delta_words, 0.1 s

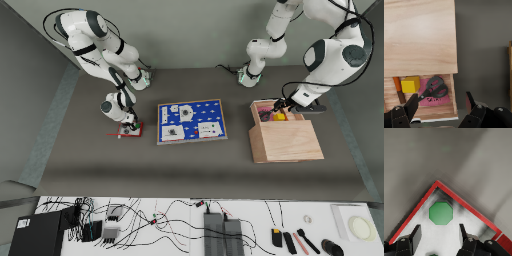R -538 1011 379, 0 100 1, 59 0 -81, 59. L 469 659 329, 0 100 0, -100 0 1, 72. Camera 1054, -4 94 33, 100 4 0

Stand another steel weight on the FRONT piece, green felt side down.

R right 1 down 11 near 2 tipnear 1 open 1 L right 0 tipaway 0 close 1
